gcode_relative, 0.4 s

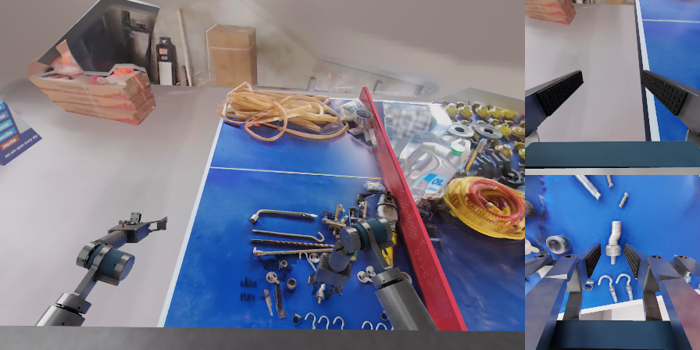R 337 -202 30, 0 0 -100, -31 -95 0, 41. L 570 401 101, 72 2 -69, 2 -100 0, 93. Base. Camera 54 3 898, 69 -1 -73, 1 -100 2

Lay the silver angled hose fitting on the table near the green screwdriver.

T1 G91 G1 X-0.3 Y0.0 Z-10.9 A0.0 B0.0 C0.0 S41.8
